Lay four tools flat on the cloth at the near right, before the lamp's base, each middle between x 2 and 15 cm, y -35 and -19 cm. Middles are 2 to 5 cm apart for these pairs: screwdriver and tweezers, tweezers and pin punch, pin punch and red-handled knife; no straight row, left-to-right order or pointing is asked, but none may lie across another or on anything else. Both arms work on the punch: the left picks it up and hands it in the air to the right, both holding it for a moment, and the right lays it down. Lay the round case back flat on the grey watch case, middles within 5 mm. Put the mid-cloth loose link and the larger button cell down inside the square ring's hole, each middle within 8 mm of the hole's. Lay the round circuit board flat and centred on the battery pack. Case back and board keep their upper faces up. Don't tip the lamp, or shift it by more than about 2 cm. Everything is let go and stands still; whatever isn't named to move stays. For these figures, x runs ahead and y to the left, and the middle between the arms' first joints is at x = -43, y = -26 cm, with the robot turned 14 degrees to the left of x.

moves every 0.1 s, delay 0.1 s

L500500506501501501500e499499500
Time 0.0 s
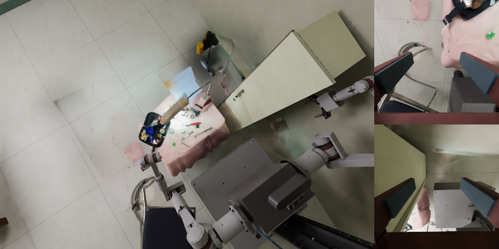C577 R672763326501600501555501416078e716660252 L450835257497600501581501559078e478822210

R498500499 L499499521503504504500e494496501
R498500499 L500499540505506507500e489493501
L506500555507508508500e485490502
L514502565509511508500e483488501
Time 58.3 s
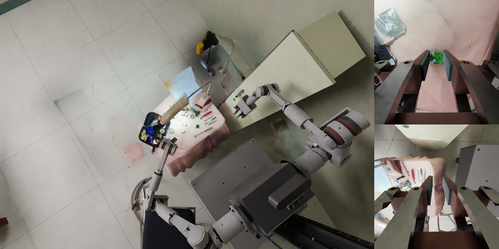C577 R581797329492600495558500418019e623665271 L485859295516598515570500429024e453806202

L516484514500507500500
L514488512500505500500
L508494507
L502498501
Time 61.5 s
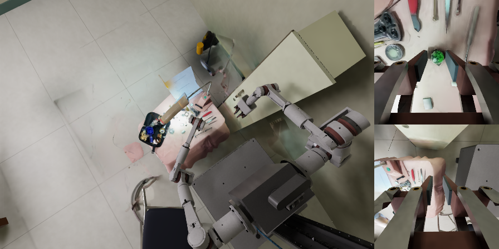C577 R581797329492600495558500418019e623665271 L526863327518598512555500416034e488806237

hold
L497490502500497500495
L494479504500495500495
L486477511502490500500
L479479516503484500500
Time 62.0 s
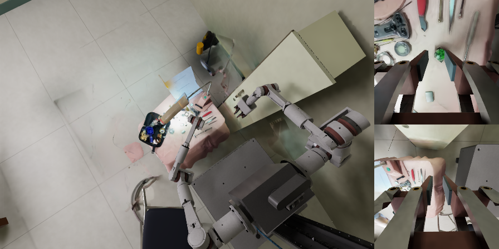C577 R581797329492600495558500418019e623665271 L523856330516598515562501422030e487804238

L479482515502484500500
L481484514501486500500e490486505
L490491507501493500500e491489503
L496498501
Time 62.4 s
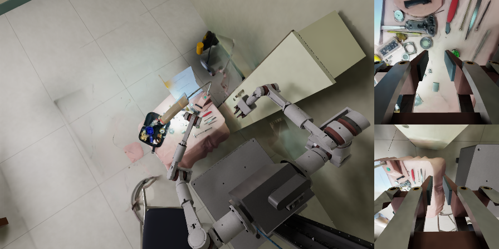C577 R581797329492600495558500418019e623665271 L515849336513597520577504436030e485800239

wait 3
Le500499501
L499501501499497500500e501499502
L497502502499493500500e503499502
L496504503499490500500e503499502
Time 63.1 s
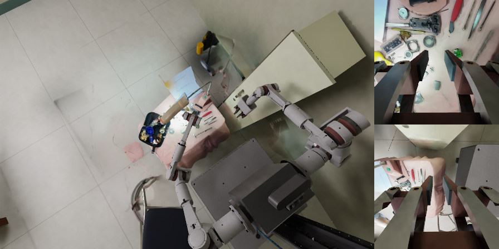C577 R581797329492600495558500418019e623665271 L514850335512597520580503440030e485800240

L496505504498488501500e504499503
L495505505498485501500e505498504
L495506505499483501500e504499503
L494507505499482501500e505500503
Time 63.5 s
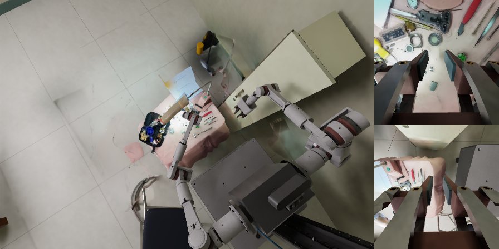C577 R581797329492600495558500418019e623665271 L512853337506598519592502460030e487799241

L493507506499480501500e506499504
L493507506500478501500e507499504
L492507506500477502500e507499504
L492506506500477502500e508498505
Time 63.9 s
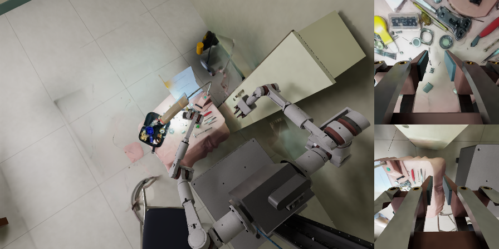C577 R581797329492600495558500418019e623665271 L508856340498598519600504493030e489799242

L492505506501477502500e507498504
L492506506502476502500e507499504
L491506506503476502500e507499503
L491505506503477502500e507499504
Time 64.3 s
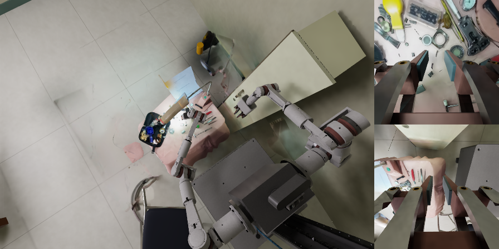C577 R581797329492600495558500418019e623665271 L503859343486597519593506536030e493798245

L492504506504477502500e508498504
L493503505504478501500e507499503
L492503505504480501500e507498504
L493502505505481502500e506498503
